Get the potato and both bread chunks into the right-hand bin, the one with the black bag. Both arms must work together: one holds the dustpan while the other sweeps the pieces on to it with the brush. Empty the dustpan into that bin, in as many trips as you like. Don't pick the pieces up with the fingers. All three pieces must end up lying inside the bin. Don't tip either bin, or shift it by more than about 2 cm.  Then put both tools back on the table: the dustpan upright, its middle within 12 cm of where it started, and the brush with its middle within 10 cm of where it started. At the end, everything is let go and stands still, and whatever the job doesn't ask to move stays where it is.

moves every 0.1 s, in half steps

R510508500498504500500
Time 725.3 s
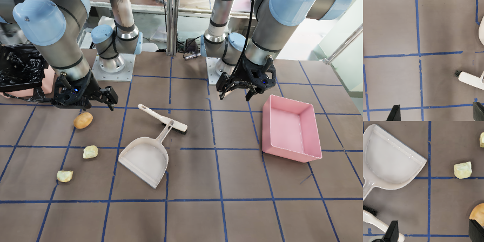C559 R439630332502600501400502495087 L553617342498600498400498497088

R520518501496508502500
R544536503492514502500
R564552504488522504500
R596578507482532505492
R622600509478540507492
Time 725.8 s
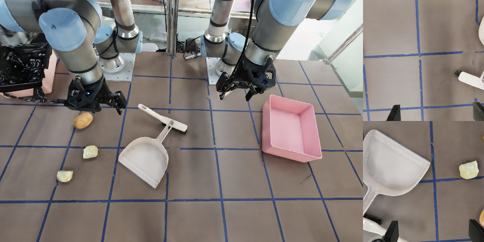C559 R446636332500600496400501504087 L553617342498600498400498497088

R644618512472548509487
R660634513470554511487
R666638515468556511489
R668640515468558509491
R658632514470554509491
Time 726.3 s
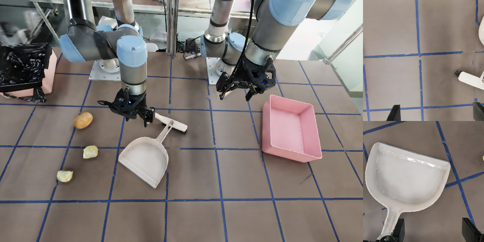C559 R469655334492598482405498531073 L553617342498600498400498497088

R646622514472550507492
R622602511476540507494
R600584511480534505495
R576564508486526504500
R560550506488520504500
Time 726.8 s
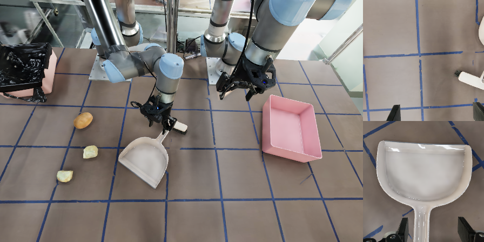C559 R486670336483595473414499550065 L553617342498600498400498497088

R542532501492514502500
R526520501496508502500
R514510500
R508504500
R504502500
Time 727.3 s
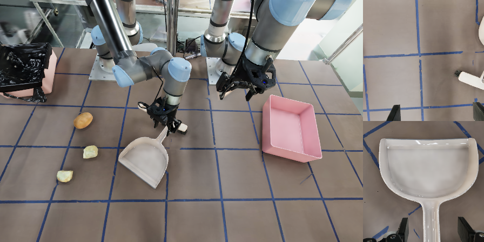C559 R490673336481594472416500554065 L553617342498600498400498497088

hold
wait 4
R500512498
R500522498
R500552498
R500580500
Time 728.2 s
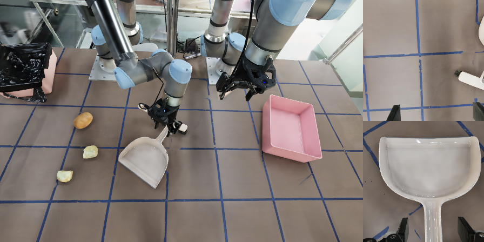C559 R491676336481594472416500554065 L553617342498600498400498497088

R498596502
R498604502498500500500
R498588502
R498572502
R498548502500500500460
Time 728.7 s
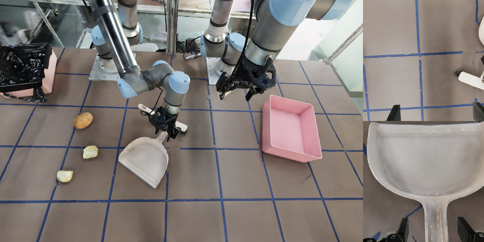C559 R491689336481594471416500554065 L553617342498600498400498497088

R500528502500500500460
R500516502500500500460
R500508502
R500504502500500500460
R498502502500500500464
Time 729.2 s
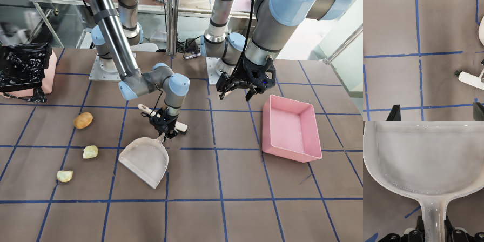C559 R491692336481594471416500554027 L553617342498600498400498497088

R498502500500500500472
R498502500500500500472
R498502500500500500472
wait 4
R498488500
R498476500
R498452500
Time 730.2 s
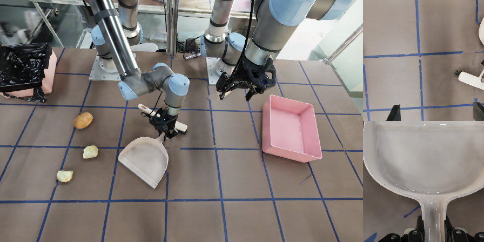C559 R490691336481594471416500554028 L553617342498600498400498497088

R500428498
R502426496
R502432498
R500450498
R500466498
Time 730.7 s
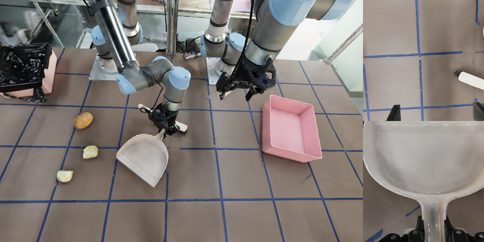C559 R490683336481594471416500554028 L553617342498600498400498497088

R500478498
R502486498
R502490498
R502492498
R500496498
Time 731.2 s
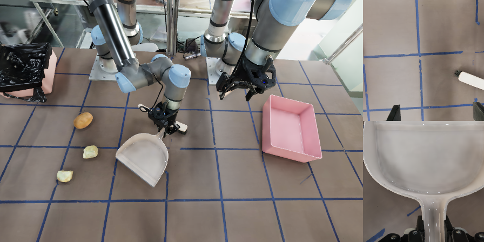C559 R490681336481594471416500554028 L553617342498600498400498497088

hold
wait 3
R500490500 L492506504498496500500
R500480500 L484514506498492498500
R488460502500496500490 L476520509496488498500
R476444503 L470524511496486496500
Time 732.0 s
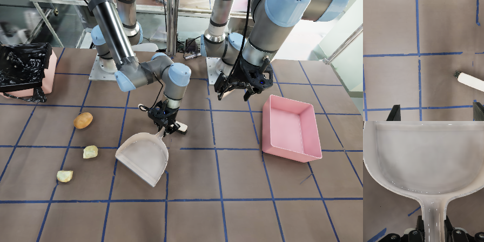C559 R490678336482594471416500554028 L551618342498600498400498494088

R444448506500488500490 L456534515494480496500
R418458510500484500490 L443542518492476494500
R374476514500476500490 L425558526490468492495
R341488516498470500490 L411570531488460490495
R313496519498464502490 L397580537486454490492
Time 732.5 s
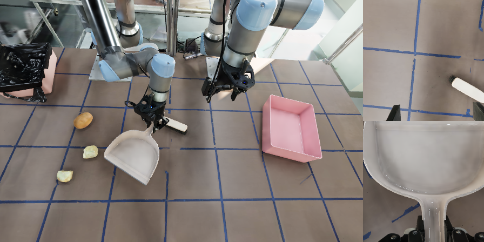C559 R476672337485594469411501546028 L542626345503600494402501480087

R295500522498462502490 L389588539484450490492
R285502526498460502490 L385592541482448487493
R281502528498458502490 L381596543482446487495
R281502536498456502490 L381598543482446487494
R281502544498456502490 L379598545482444487500
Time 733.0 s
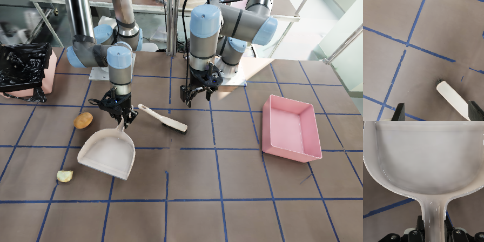C559 R444672340491593465403501526028 L525639351512599487411505454079

R284502558496454502490 L379598545484444488494
R288504570496454500490 L379598545484444488495
R295504588496454500490 L379598545484446488494
R303504602496454500490 L379598545482446487495
R314504621496454500490 L381596543482446487495
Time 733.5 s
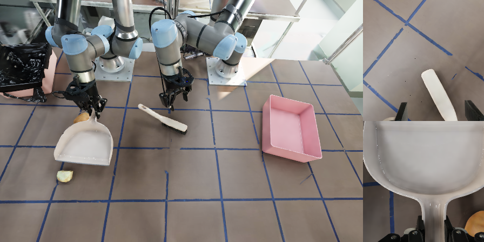C559 R412672351500593463400501502028 L507654358522596485428506430072

R324504635498454500490 L383592541482448487500
R338506649496454500490 L391586537484452490495
R349506660496454500490 L399580535486454490500
R361506670496454500490 L411570531488460492500
R371504676496456500490 L421562528488464492500
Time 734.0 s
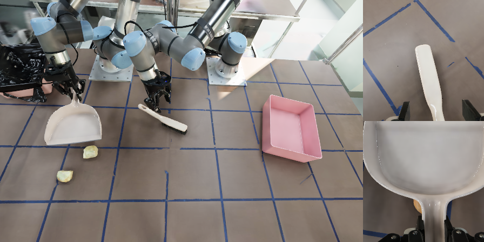C559 R386673373508593463402500478028 L491667363532593484448503415067

R379504683496456498490 L435550522490472494500
R381504689496456498490 L447540519492478494500
R389502685496458498490 L458534515494482496500
R391500679494460498490 L464528513494484496500
R403504661494464498490 L472522509496488498500
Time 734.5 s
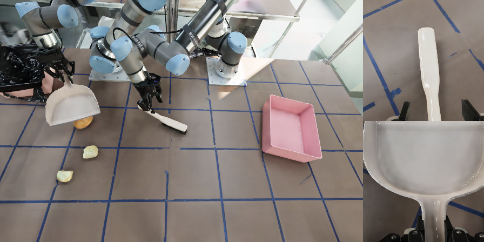C559 R368673399516592465409500458028 L483673366536592484459501409066

R418508644496468498490 L478518507498490498500
R439530610496476498490 L486512504498494498500
R456550583498482498490 L492506502
R472570553498488498490 L496504500
R485586532500492498490
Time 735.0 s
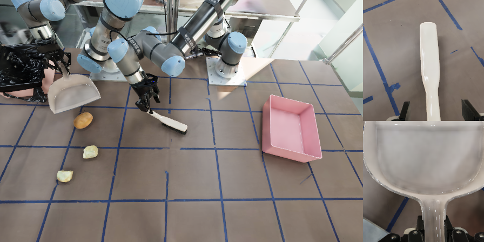C559 R359678415521592466415500448028 L481674367538591485462500408066

R494578516
R500566508
R502546504
R502528502
R502516500
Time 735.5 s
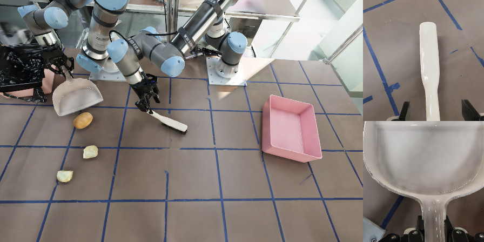C559 R358687416522592466416500446028 L481675367538591485462500407066

R502508500
R504506500
R504504500
R504502500
hold
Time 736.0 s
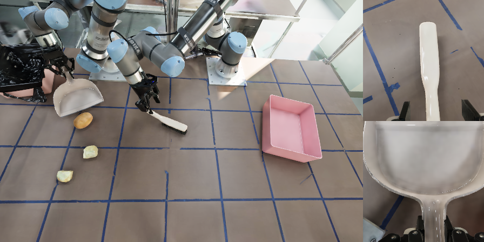C559 R358688416522592466416500446028 L481675367538591485462500408066

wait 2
L500510502
L500522502
L500552502
L500582502
L502596500
L502604500
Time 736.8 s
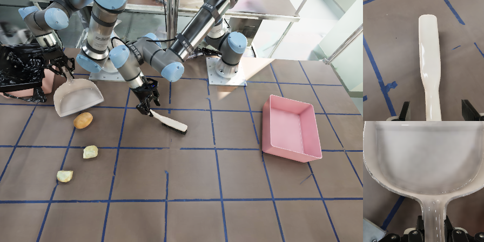C559 R358688416522591466416501446028 L481682367538591484462500408066

L502588502
L502572502
L502548502500500500460
L502530500500500500460
L502518500500500500460
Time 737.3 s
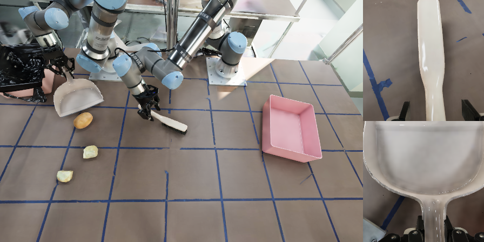C559 R358688416522592466416501446028 L481692367538591484462500408062

L500510500
L500506500500500500460
L500504500502500500460
L500504502502500500472
L502502502500500500474
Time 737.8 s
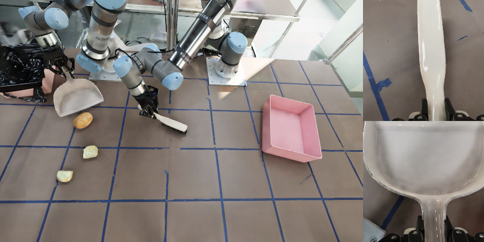C559 R358688416522592466416500446028 L481693367537591485462500408023

L502500500500500500477
L502500500500500500477
L502500500500500500477
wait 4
L500488500
L500478500
L500448500
L500418500
L498400498
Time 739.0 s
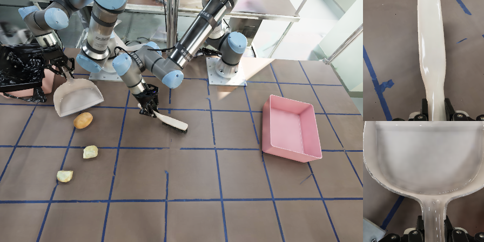C559 R358688416522592466416500446028 L481689367538591485462501408023

L498394498
L498408498
L498424500
L498448500
L498466500
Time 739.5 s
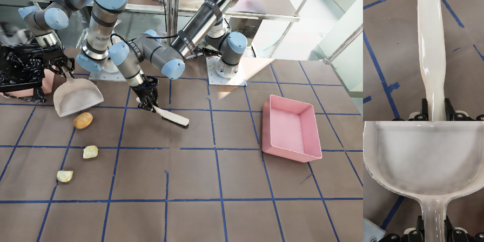C559 R358688416522592466416500446028 L481677367538591485462501408023

L498478500
L498486500
L498490500
L500494498
hold
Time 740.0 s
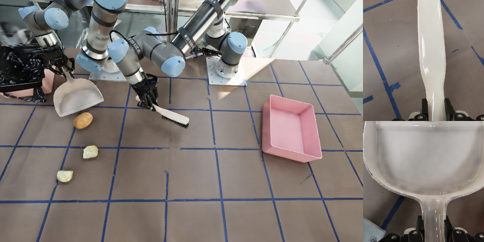C559 R358688416522592466416500446028 L481675367537591485462500408023

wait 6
L500504502
L500504502
L500504502
hold
hold
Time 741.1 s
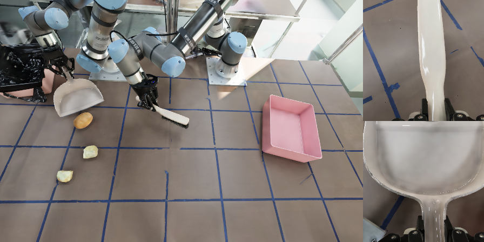C559 R358688416522592466416500446028 L481675367537591485462500408023

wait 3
R496500498 L490498500500510502490
R490500494500496500490 L480498497500520502490
R478500485498490500490 L464498495500536504490
R467500479498484502490 L450498493498550506490
R457500473498478502490 L430496488498568508490
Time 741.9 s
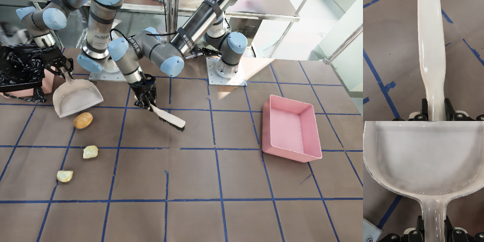C559 R356688415523591467418500443028 L477675367534592480450500413023

R449500469500476502490 L414496488496584510490
R453500469500476500490 L400494485496596512490
R457500473500480500490 L392494485496604514490
R467500479500484500490 L388494485496608514490
R474500485500488500490 L388492485496610514490
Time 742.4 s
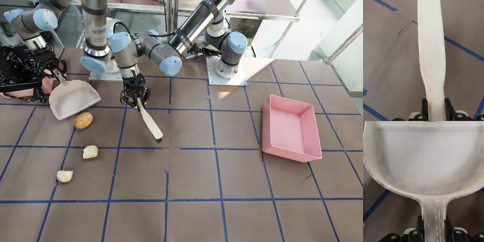C559 R350688411527591469424500435028 L463676364515593467415494447023

R484498492500492502490 L386492485496612514490
R490498494 L386494487496612514490
R494498498 L386496487496612514490
R496498498 L388496487494612514490
L388496487494612514490
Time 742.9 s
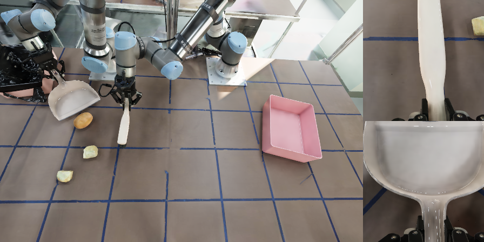C559 R349688410527591470426500433028 L446675363487593465401487502023

L388496487494612514490
L390494487496608514490
L394494487496602514490
L410494487496588512490
L424494490496574510490
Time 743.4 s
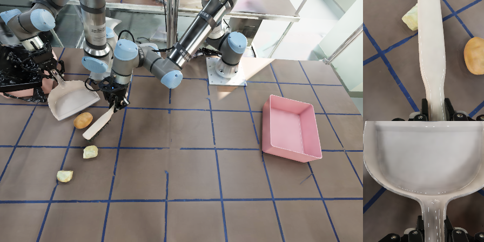C559 R349688410527591470426499433028 L430675362465591477418481553023

L440494490496558508490
L452496493498548506490
L466496493498532506490
L478496493498520504490
L488496496500512502490
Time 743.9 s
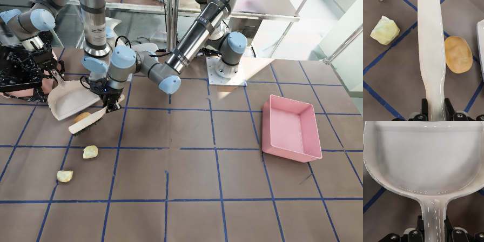C559 R349688410527591470426499433028 L423675361457589485433479571023

L494498496
L498498496
L500498496
L500498496
hold
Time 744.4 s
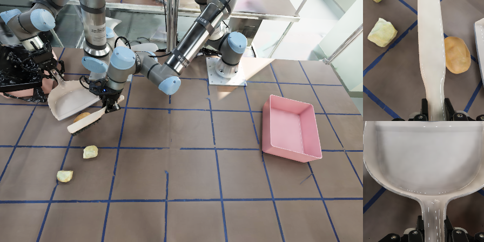C559 R349688410527591470426500433028 L423675360457589486434479572023

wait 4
R506500494504500502490 L500512502
R510498490510502508490 L500524502
R517504482516502512490 L500554500
R523510477520500517490 L502584500
R519512481518500515490 L500594502
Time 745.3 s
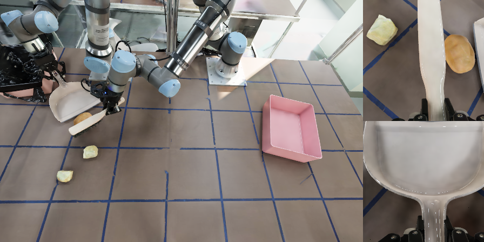C559 R350688408523594475426500433028 L422680360457589486434479572023

R514514484514500512490 L500598502
R508510490508500508490 L488578516
R504506494506500504490 L475556529
R502504498 L454534553
L436520572
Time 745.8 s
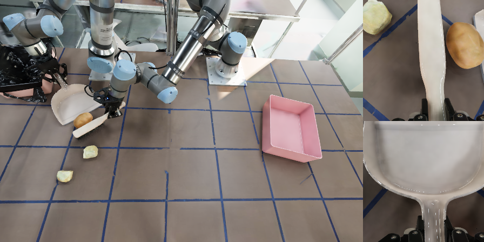C559 R352689407519596479426500433028 L420690363457589486434479572023

L423510588
L413502594
L415500594
L417498592
L422496586
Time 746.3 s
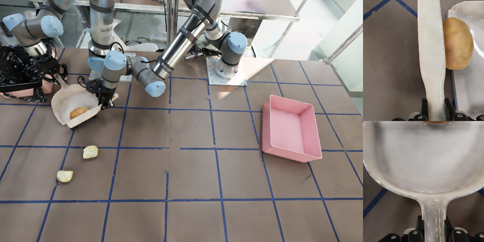C559 R352690407519596480426501433028 L408691376457589486434479572023

L426496584
L438498570
L448498559
L465500541
L477500525
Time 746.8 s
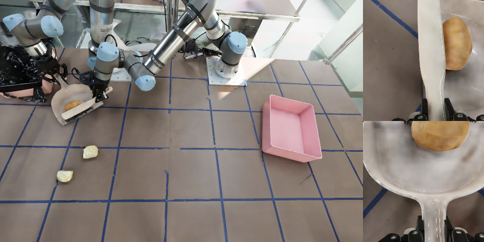C559 R352690407519596480426501433028 L399690386457589486434479572023

L490490512
L498480504
R498498502496500498490 L508450492
R496498504492500494490 L514422484
R494496504484500488490 L527406467
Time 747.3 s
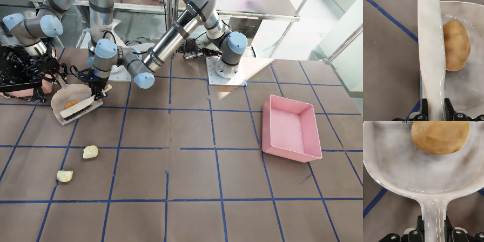C559 R352690407520596479426501433028 L399686386457589486434479572023

R494494504477500481490 L537400453500498500490
R508494484479498481490 L552418429500496500490
R521494465482496483490 L565438410500492500490
R548494429488492490490 L583458380500490500490
R569496400494490494490 L598474359500488500490
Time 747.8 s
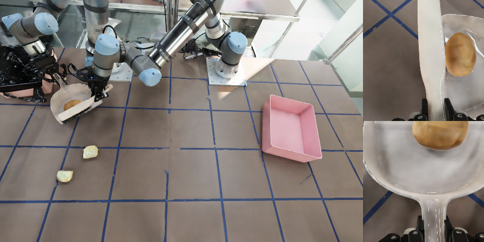C559 R354689403528591470427500432028 L407675374458589485432479570023

R576496368496488498490 L613488343500486500490
R572498344498486500490 L619492331500486500490
R545498319500484500490 L623496329500484500490
R520498302500482500490 L623496327500484500490
R492498304500484500490 L615498339500486500490
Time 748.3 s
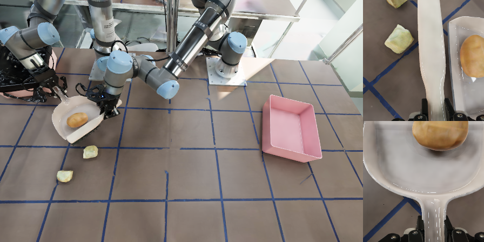C559 R361688380531591472432500426028 L424675350459589482427479565023

R469498309500484500490 L606496349500486500490
R461500335500486500490 L588496374500490500490
R456500359500488500490 L573500396500492500490
R463502395502492500490 L556500420500494500490
R470502423 L544500439
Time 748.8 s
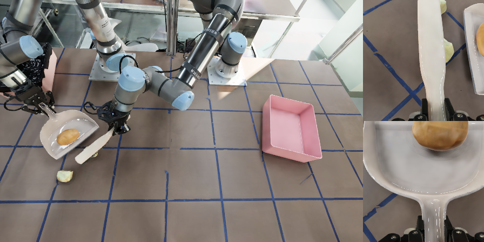C559 R356688357533591474438500422028 L437674331460589480423479561023

R481502451 L527500459
R489500472 L517500474
R494500486 L508500486
R498500494 L504500494
hold
